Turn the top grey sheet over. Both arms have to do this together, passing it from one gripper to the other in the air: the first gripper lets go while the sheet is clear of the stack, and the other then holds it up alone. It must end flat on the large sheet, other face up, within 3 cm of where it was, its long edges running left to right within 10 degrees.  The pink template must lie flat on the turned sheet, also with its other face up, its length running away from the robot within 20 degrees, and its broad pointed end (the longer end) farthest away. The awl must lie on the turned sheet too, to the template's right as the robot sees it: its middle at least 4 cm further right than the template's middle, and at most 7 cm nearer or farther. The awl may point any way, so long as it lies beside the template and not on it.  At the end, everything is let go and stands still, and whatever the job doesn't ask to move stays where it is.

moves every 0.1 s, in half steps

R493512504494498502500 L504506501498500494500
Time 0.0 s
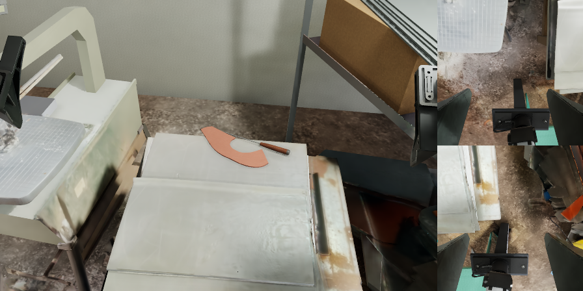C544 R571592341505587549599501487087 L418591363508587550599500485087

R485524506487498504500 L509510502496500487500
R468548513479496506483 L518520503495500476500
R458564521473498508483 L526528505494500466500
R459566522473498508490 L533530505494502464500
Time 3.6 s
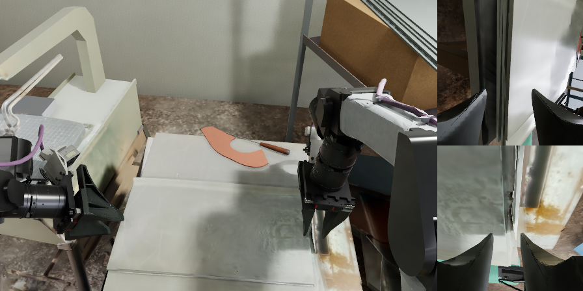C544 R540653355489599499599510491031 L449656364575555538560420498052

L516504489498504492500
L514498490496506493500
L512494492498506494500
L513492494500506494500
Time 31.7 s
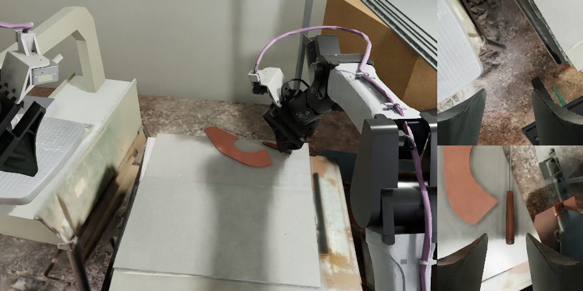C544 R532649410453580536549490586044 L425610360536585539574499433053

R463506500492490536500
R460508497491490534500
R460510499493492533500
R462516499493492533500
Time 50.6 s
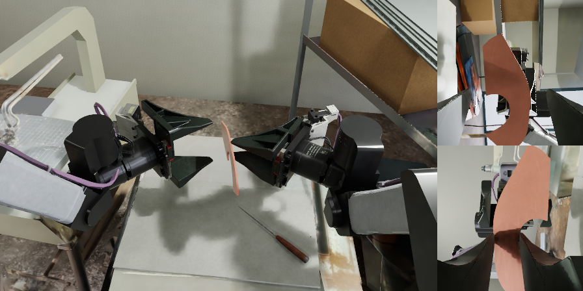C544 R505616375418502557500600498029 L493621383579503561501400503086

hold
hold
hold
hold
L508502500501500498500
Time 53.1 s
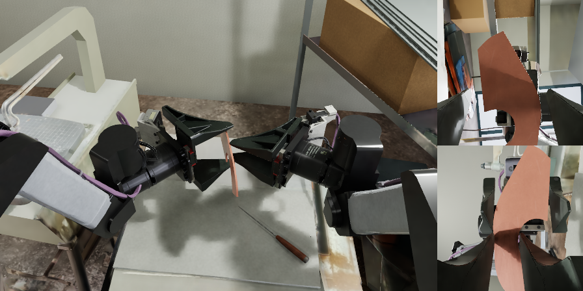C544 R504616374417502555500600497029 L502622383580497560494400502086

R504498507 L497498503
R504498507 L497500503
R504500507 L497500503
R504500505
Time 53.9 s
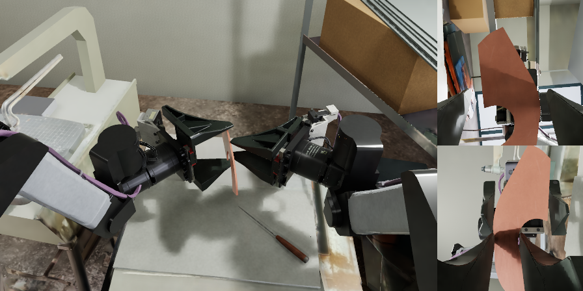C544 R504616375418502557501600497028 L502622383580496560494400501086

hold
L500500500500500500462
L500500500500500500462
L500500500500500500478
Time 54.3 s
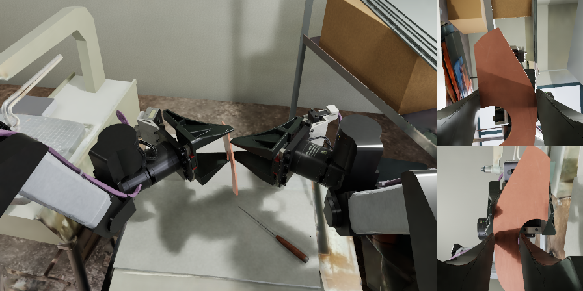C544 R504616375418502557501600498028 L503621383580495560493400500061

L500506500499500502488
L500506500499500502488
L500506500499500502488
R499500498500500500521 L500506500
R499500498500500500521 L500504500
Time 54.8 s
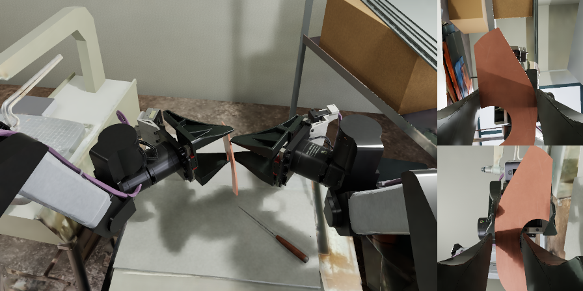C544 R505616375418502557501600498040 L503622383580496560494400501061

R499500498500500500515
R500504500 L499496498
R500506500 L499496498
R500506500 L499496498
R513504500 L498496499
R523504502 L498496499501500502490
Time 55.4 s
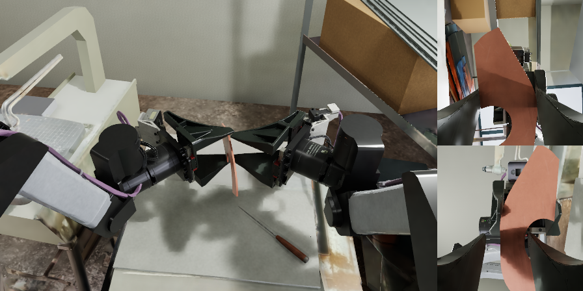C544 R505616375418501558501600499048 L503623383580497560495400502061

R538504495499496490500 L491498496500500515490
R550502487502492479500 L486498496501502525490
R552492477513486467500 L479478492508504533490
R548472471528480459500 L478462490514508535490
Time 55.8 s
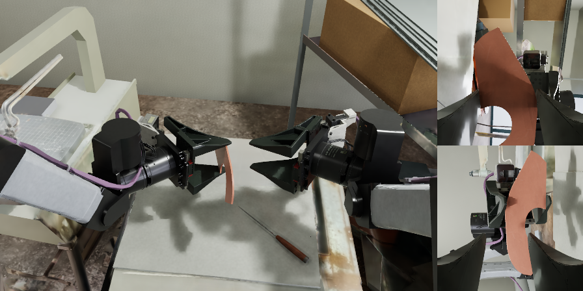C544 R513619374419514557508599488048 L500630382579515560510401511061

R546468466537476454500 L482456489519510536490
R548470465542474450500 L483460490521510538490
R553474466543474448500 L482470489520512540490
R558476469545474447500 L479474492521510542490
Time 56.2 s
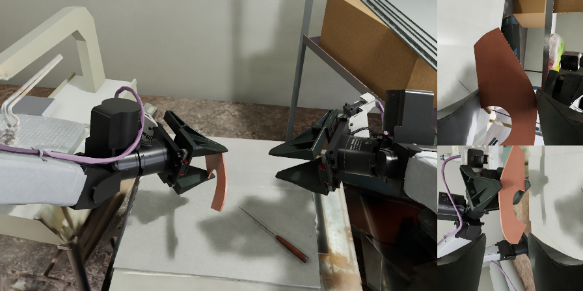C544 R522617366419533549533594491048 L496631379575537554538408511061

R560476470547472447500 L477476494521510542490
R563478473547472447500 L477478498521508542490
R567480474545474445500 L477482500521506542490
R570484477542476444500 L475486501519506542490
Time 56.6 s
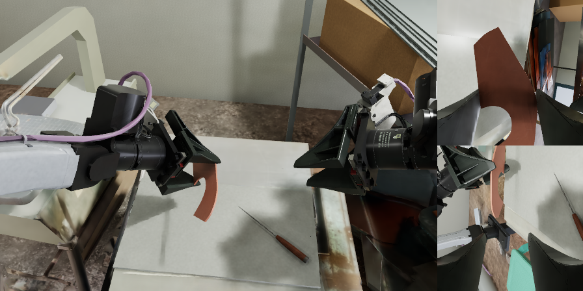C544 R532614358423547543554584504048 L491634377566556551560421509061

R570488477540476445500 L478490496517506543490
R570490475536476444500 L482490495517508543490
R571490473532478445500 L482492497517508545490
R571490473528480446500 L481494499517508545490
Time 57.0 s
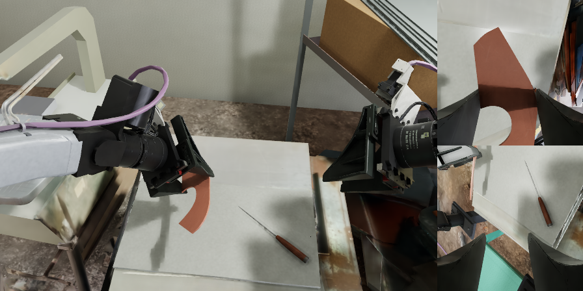C544 R542613352433561542572566519048 L488637373553570548578438505061

R567490474524480445505 L480502502515506546490
R565492473522480446505 L479512500512504549490
R563492473520480446500 L480522502510504549490
R561492472518482447500 L480530504508504550490
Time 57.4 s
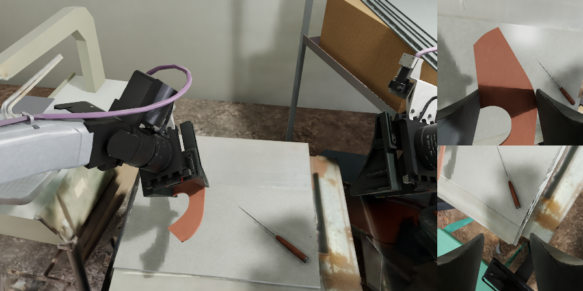C544 R551611346447573543584543532052 L484640371536580548591459499061

R555490476516484447500 L478532504506504550490
R552492477512484449500 L480530504507502552490
R546492478511486451500 L483530505506502550490
R542494479509486452500 L485532506508502550490
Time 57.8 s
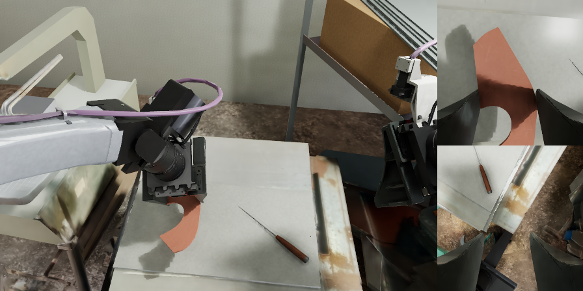C544 R558610342464581546590517540052 L482646369516587546599484496061

R535496484507488460500 L486536510507502540490
R527500486503490468500 L488538510507500531490
R517506493499492482500 L490532509506498519490
R508510498497494490500 L496526507505498511490
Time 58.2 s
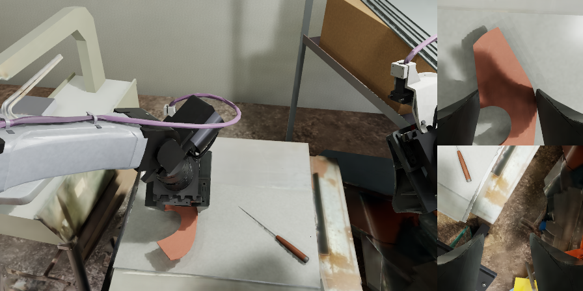C544 R563608340475584548590501544052 L480652370504588547600498495061

R502510499 L497516505504500507490
R498510501 L495516497502500508490
R496510499 L494518493500500508520
R494510500 L494518493500500506520
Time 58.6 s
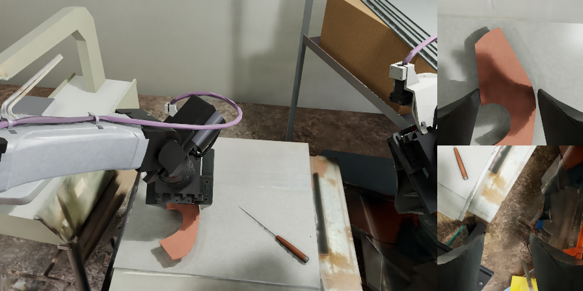C544 R563609340476584548589499545052 L481652372504587549600498495073

R494510500 L493518492498500507515
R496510499 L491520490498500507500
R498508501 L493518492498500507500
R498506501 L494512493
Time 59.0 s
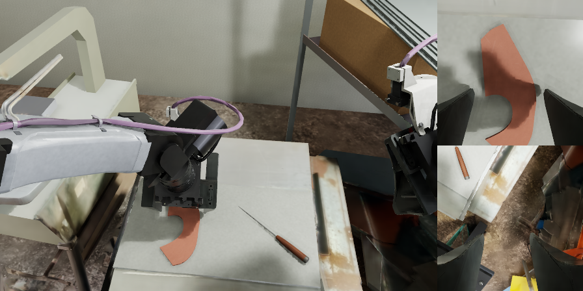C544 R563609340476585548589500546052 L480654371502587549600501494080

R498504501 L497494497
R500506500 L498478499
R500504500 L489448499
L487418504
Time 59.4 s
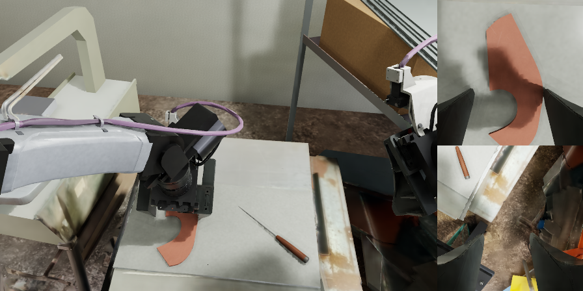C544 R563610340475585547589500546052 L477654368497590544600506494080

L496410514508500491500
L482398518513500486500
L463396515513498486500
L445396510511498486500
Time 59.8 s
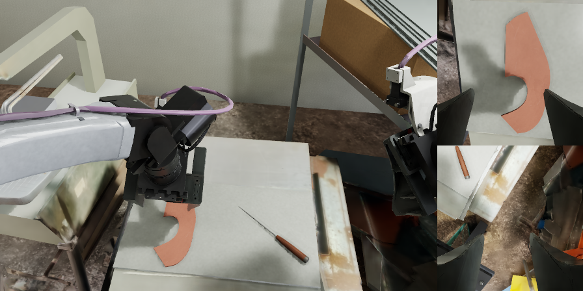C544 R563610340475585547589500546052 L472645368497589545600507494080

L463416509509500487500
L461430503507502488500
L458444498504504491500
L453444495504502491500
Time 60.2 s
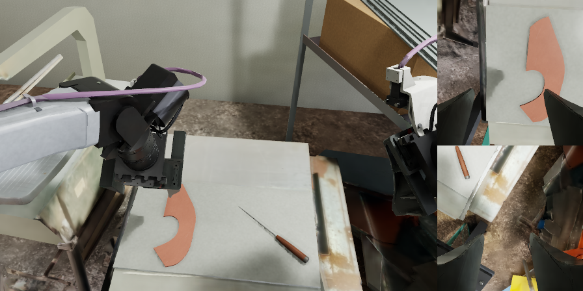C544 R563610340475585547589500546052 L464637369498588547600505495080

L456450492504502491500
L464460490502504491500
L474470491502504491500
L479474492502504493500
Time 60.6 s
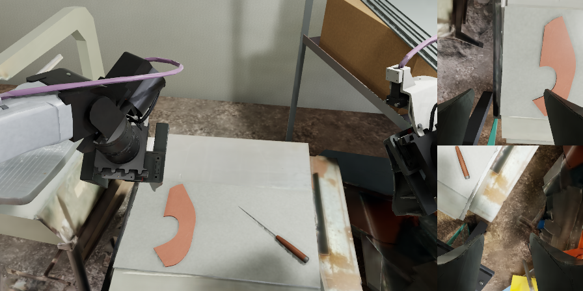C544 R563610340475585547589500546052 L459633368499588548600504495080

L481476491502502493500
L481474491502502493500
L481474491502500491500
L481474491502500491500
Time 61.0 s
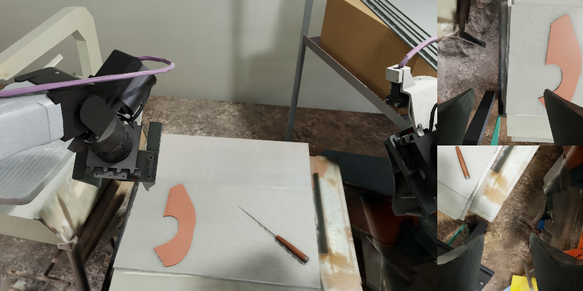C544 R563610340475585547589500546052 L456632368499588548600504495080

L481474491502500491500
L485476492502502493500
L491478492502502493500
L496480493502502493500
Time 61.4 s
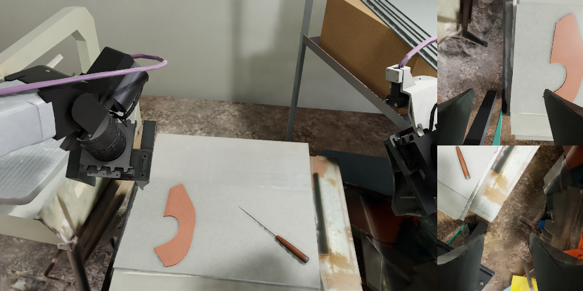C544 R563610340475585547589501546052 L454631368499588548600504494080

L496482493502500491500
L496482493502500491500
L496482493502500491500
L499484496502500493500
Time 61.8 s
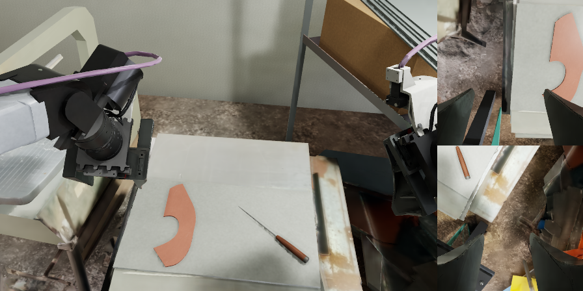C544 R563610340475585547589501546052 L454630367501587548600502494080

L499490498
L501498498
hold
hold
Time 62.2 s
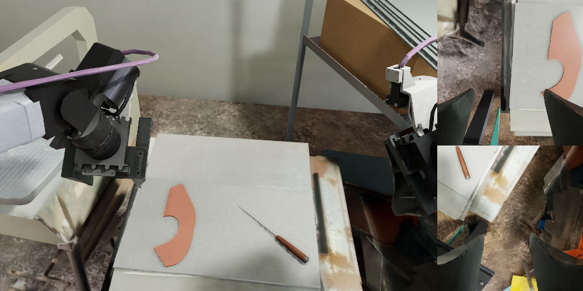C544 R563610340475585547589501546052 L454629367502588548600501494080

hold
hold
hold
hold
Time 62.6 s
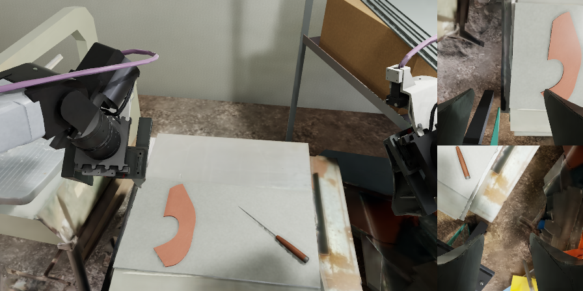C544 R563610340475585547589501546052 L454629367502588548600501494080

hold
hold
hold
hold
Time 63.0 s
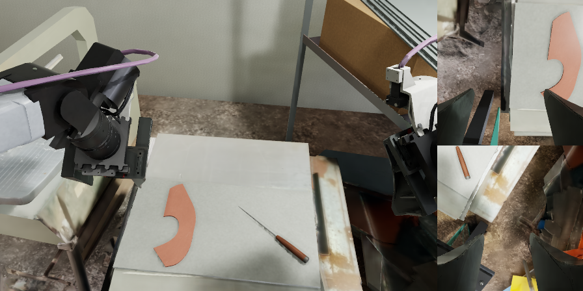C544 R563610340475585547589501546052 L454629367502588548600501494080

hold
hold
hold
hold
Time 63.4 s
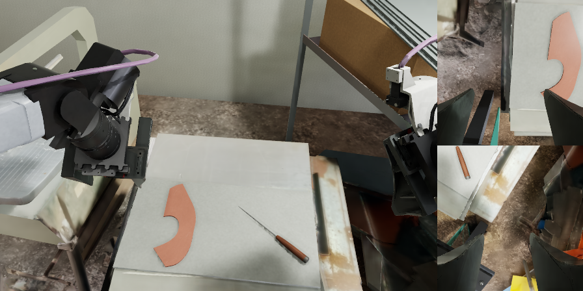C544 R563610340475585547589501546052 L454629367502588548600501494080

done
